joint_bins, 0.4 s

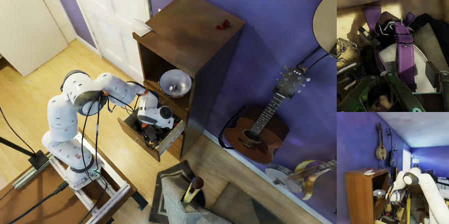R joints 12 25 -28 -135 46 139 -43, 444 -92 7, -5 31 -95, 18 94 30, 46. Camera 108 -554 1327, 33 31 -89, 69 -72 0

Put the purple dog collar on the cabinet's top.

128 129 128 129 127 127 129 89
